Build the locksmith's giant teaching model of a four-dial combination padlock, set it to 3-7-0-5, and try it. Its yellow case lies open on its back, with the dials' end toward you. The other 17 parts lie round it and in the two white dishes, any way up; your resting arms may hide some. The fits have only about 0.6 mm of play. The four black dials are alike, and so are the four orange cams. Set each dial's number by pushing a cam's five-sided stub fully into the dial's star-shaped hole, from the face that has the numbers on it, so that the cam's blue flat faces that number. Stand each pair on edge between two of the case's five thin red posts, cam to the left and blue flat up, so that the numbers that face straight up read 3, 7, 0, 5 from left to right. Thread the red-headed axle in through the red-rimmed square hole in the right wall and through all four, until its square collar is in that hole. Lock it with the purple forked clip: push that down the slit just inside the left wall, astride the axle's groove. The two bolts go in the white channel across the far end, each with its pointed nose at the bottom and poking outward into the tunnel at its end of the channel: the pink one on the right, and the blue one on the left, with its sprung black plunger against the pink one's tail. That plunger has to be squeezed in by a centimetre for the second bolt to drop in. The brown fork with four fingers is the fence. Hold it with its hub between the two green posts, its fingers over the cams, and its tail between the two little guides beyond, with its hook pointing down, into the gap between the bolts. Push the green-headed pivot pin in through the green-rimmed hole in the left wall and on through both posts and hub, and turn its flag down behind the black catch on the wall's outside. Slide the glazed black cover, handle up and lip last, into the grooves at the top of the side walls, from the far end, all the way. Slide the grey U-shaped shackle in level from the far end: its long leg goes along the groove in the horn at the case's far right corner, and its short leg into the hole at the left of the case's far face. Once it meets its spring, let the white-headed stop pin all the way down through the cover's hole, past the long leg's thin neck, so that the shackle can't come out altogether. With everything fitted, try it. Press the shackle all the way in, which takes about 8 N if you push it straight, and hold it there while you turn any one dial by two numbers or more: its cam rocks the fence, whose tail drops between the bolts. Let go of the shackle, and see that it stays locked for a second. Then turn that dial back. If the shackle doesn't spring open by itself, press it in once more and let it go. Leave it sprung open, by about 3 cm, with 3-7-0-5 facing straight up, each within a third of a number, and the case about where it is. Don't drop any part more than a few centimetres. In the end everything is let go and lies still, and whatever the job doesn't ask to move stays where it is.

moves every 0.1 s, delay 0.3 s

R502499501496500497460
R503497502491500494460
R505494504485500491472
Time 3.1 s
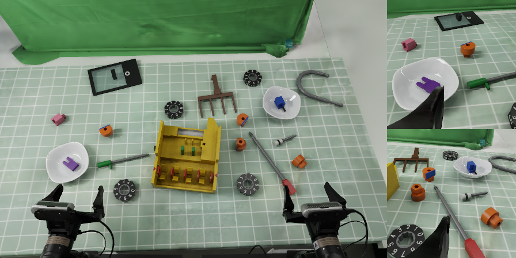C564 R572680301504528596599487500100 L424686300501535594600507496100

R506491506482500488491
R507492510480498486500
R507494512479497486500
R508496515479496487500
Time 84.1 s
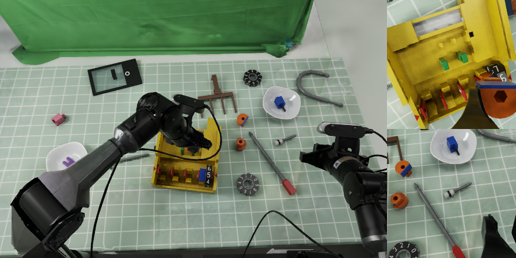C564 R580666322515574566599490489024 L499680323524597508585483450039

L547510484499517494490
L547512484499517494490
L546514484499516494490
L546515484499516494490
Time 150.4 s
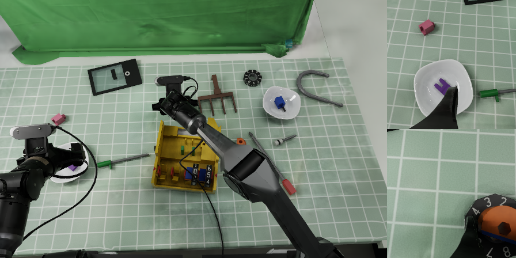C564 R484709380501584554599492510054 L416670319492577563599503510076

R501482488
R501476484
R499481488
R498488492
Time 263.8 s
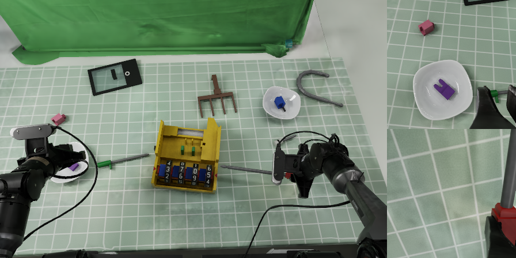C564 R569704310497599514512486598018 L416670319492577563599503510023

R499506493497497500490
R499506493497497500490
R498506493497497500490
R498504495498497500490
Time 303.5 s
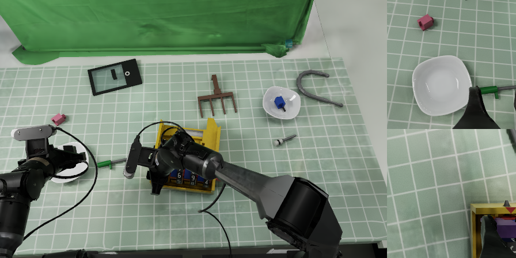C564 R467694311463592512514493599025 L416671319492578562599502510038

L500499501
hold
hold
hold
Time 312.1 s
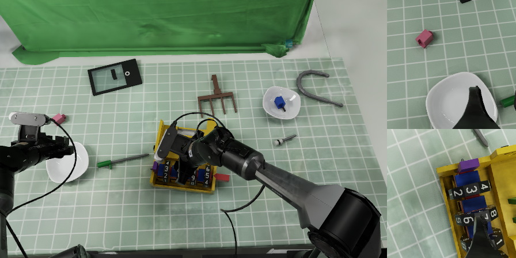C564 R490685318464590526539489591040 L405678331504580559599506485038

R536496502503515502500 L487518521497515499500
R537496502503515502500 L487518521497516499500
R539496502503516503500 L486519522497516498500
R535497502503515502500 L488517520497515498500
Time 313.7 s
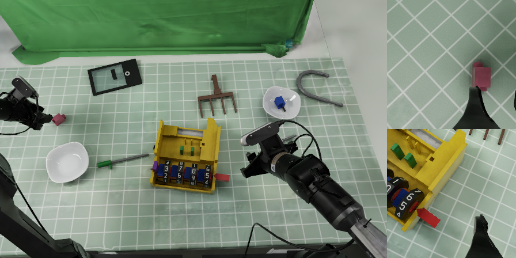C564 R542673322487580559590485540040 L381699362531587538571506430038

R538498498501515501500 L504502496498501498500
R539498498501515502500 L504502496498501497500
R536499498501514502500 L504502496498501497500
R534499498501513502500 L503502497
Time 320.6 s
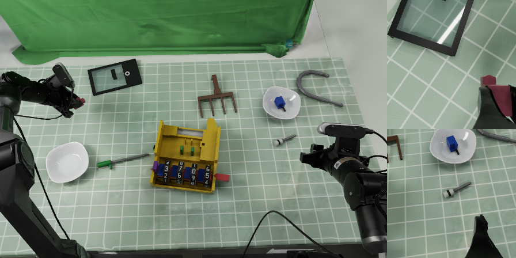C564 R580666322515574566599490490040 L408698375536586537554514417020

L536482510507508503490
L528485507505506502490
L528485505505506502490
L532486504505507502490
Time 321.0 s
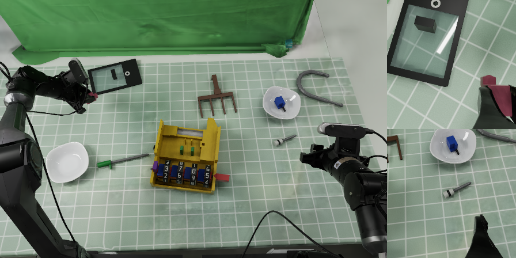C564 R580666322515574566599490490040 L418696377537585537547517414020

L537485504506507502490
L529487503505506502490
L529489500504506501490
L532490498504507501490
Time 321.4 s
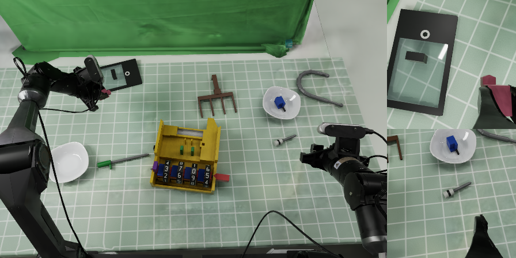C564 R580666322515574566599490490040 L431693379540584537539522410020

L537490497504508501490
L530490498504506501490
L531491497504506501490
L533491495504506501490
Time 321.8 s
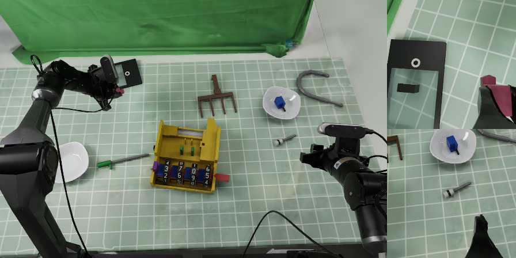C564 R580666322515574566599490490040 L442692378542583536531524408020

L538491493504508501490
L529492494503506501490
L528493493503506501490
L530494491503507501490
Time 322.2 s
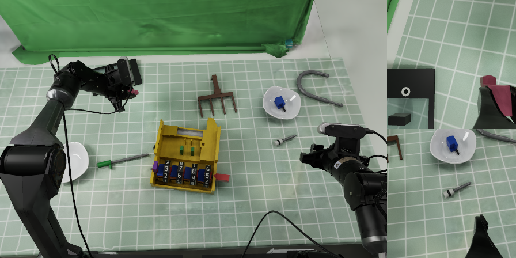C564 R580666322515574566599490490040 L454691377544583535524527407020

L536494488503508501490
L528494491503506501490
L527495489502506501490
L529496487502506501490
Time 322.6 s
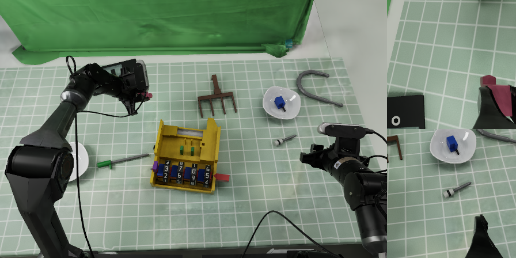C564 R580666322515574566599490490040 L465691373547582532516528405020

L534497484502508501490
L526496488502506500490
L525497486502506500490
L527498483502506500490
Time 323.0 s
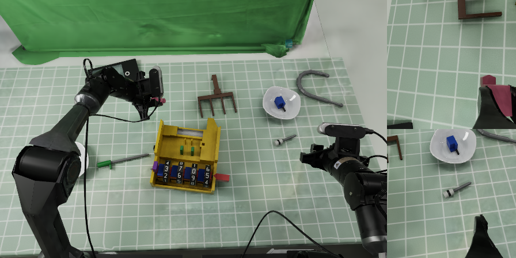C564 R580666322515574566599490490040 L476692369549583528507528404020

L532499480502507500490
L525497485502506500490
L524499484501506500490
L523500483501506500490
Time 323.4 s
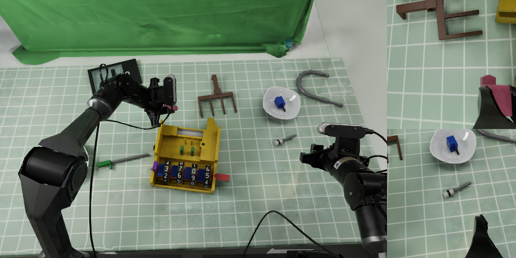C564 R580666322515574566599490490040 L485694363550583524500528404020

L523501481501506501490
L522501482501505500490
L514497490501503500490
L509497493501502500490
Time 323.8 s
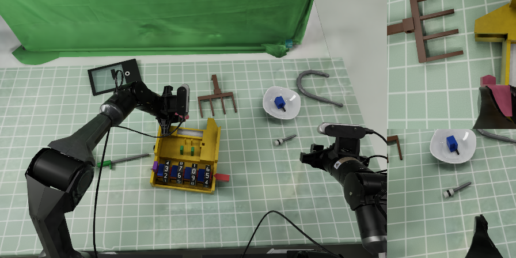C564 R580666322515574566599490490040 L493696356551584519492527404020

L508497494
L507499494501502500490
L507498494
L506497495501501500490
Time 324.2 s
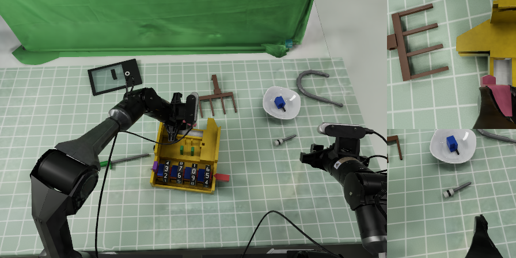C564 R580666322515574566599490490040 L497698352551584517489527404020

L506498496501501500490
L506498496500501500490
L505498496
L503498498
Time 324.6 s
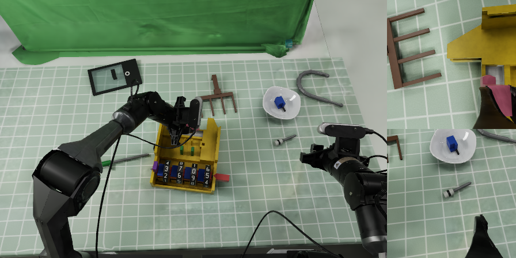C564 R580666322515574566599490490040 L500699350551584516486526404020

L501498499
L500497501
L500497502
L500496502
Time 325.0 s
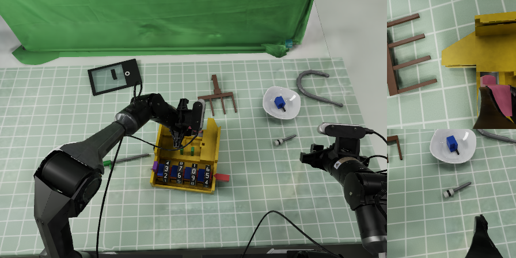C564 R580666322515574566599490490040 L501699348551585515485526404020

L500496502
L500496502
L500496501
L500497501
L500497501
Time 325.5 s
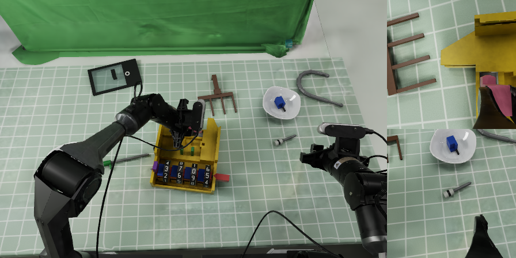C564 R580666322515574566599490490040 L501700348551585514486525404020

L500498501
hold
hold
hold
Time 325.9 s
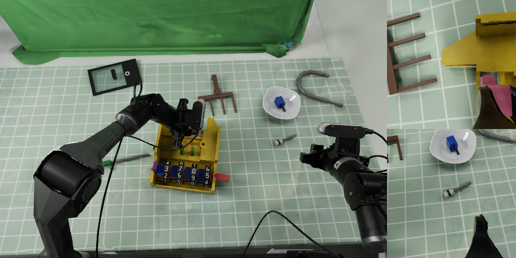C564 R580666322515574566599490490040 L501699348551585515486525404020

L501502500
L501505500
L501508500
L500508499
L500508498
L500509497
L500510497
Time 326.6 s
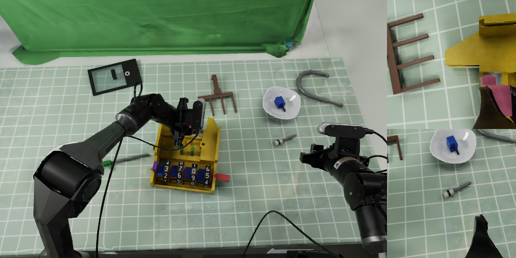C564 R580666322515574566599490490040 L501699349551584517486528405020

L500512497497500501490
L500513496497501501490
L500512495
L500510494
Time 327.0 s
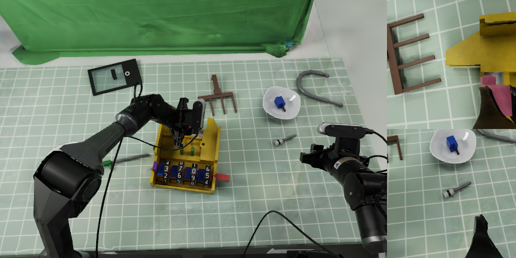C564 R580666322515574566599490490040 L501699349551584517486528405020

L500509493
L499509492
L499508494
L500507495
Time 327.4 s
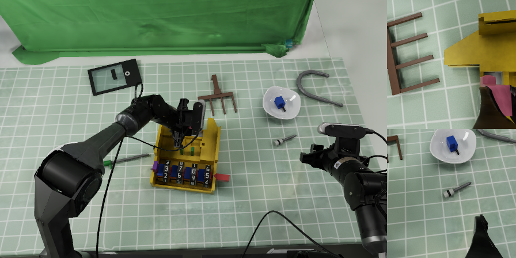C564 R580666322515574566599490490040 L501700349551584516485527405020

L500506497497500499490
L500506497496500500490
L499506498494500500490
L499506499493500500490
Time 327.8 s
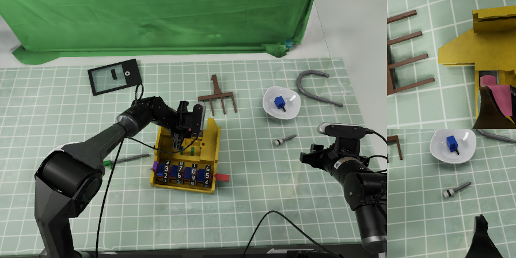C564 R580666322515574566599490490040 L501701348551585516485526405020

L498507499493499501490
L498507499493499501490
L497507499493499501490
L496508499493500501490
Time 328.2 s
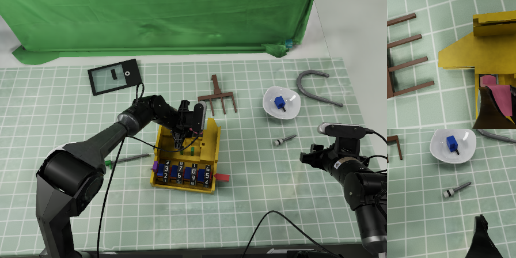C564 R580666322515574566599490490040 L502701348551585513485524404020

L496508499493500502490
L496508499493500502490
L496508499493500502490
L496508500492500501490
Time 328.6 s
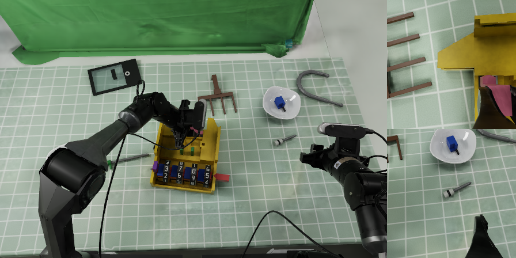C564 R580666322515574566599490490040 L502701348551585510485520403020

L496508500492500501490
L496508500493500501490
L497508499493500502490
L497508499493500502490
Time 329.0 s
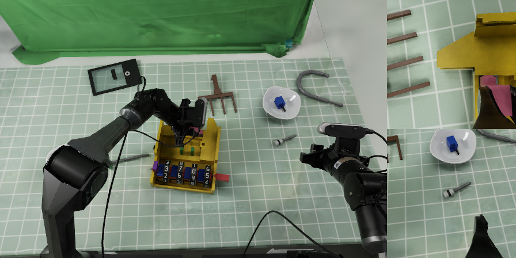C564 R580666322515574566599490490040 L502702348550586506485516402020

L497508499493500502490
L496508499493500501490
L496508500493500501490
L496508500493500501490
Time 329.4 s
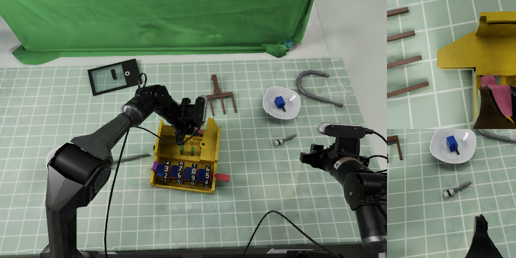C564 R580666322515574566599490490040 L502702348550587502485511402020

L497510501494499501490
L497513502496499501490
L497513502497499501490
L497513501497499501490
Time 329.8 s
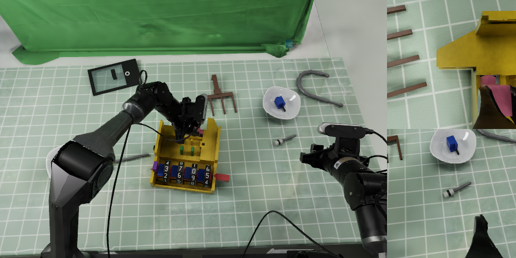C564 R580666322515574566599490490040 L502703349549587498484506401020

L497513501497499501490
L497512501497499501490
L497513501497499501490
L497513501497499501490
L497512501
L497511501
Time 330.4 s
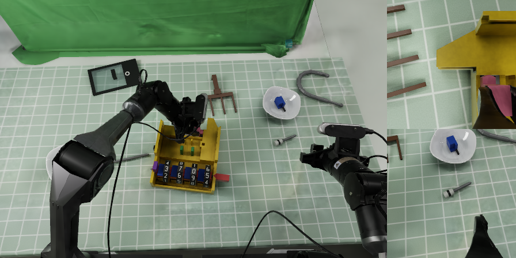C564 R580666322515574566599490490040 L502703349549587497484506401020

L497509501
L498500500
L498501500
L500500499
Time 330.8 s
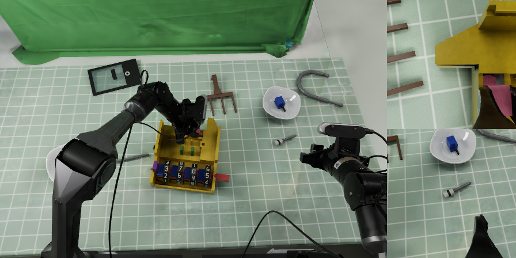C564 R580666322515574566599490490040 L502706349549587495485503401020

L503499499
L506499498
L508499498
L510499498
L512499498
L514499498
L512499498
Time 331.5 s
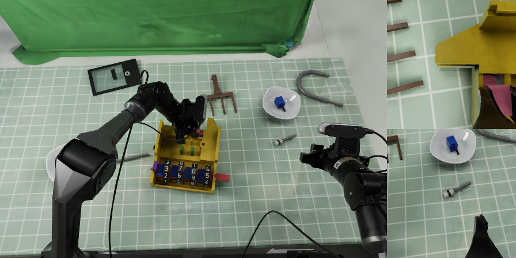C564 R580666322515574566599490490040 L502706349548587495486503401020

L509499499
L507499499
L507499499
L507499499
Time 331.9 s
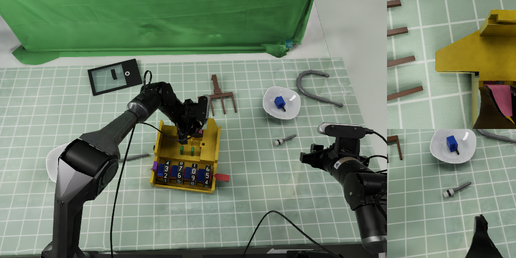C564 R580666322515574566599490490040 L504706348548587495486502401020

L507499499
L505499499
L503499499
L503499500
L503499499
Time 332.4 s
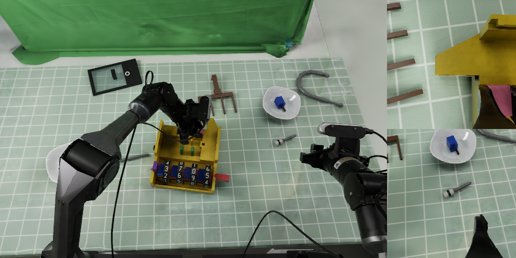C564 R580666322515574566599490490040 L505706348548587495486503401020

L501498500
L499497501
L499497501500500500515
L499497501500500500515
L499497501500500499513
L498496499
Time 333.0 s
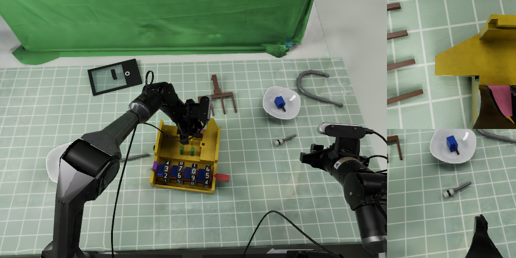C564 R580666322515574566599490490040 L505706348548588495485503401021

L498494499
L498494499
L498495499
L494488500
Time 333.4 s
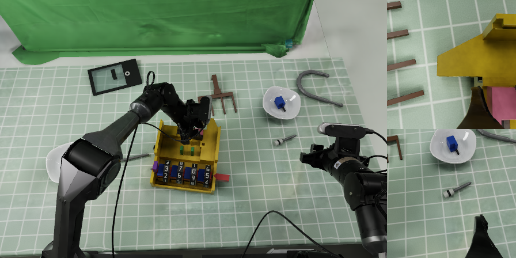C564 R580666322515574566599490490040 L505706349548588496486503401035

L490481500
L484472500
L479466500
L484475500
L490486500
L495495500
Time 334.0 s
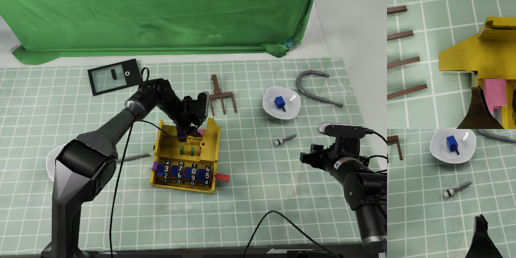C564 R580666322515574566599490490040 L502699349549587496486503401034

L497499500
L498499500
L498499500
L498499500
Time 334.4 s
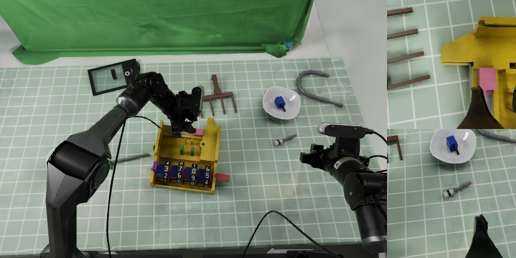C564 R580666322515574566599490490040 L500696349550587496486503401035

hold
hold
hold
hold
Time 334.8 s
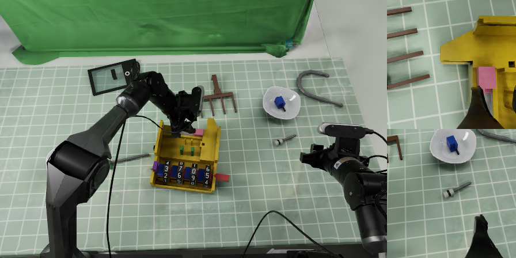C564 R580666322515574566599490490040 L500696349549587496485503401035

R499506512500498500500 L493497498501495500500
R498512524499496500500 L485495496502490499500
R497516534499494500500 L478494495502485499500
R496517539498493500500 L474494496502482498500
R497513538500493500500 L476495496502483498500
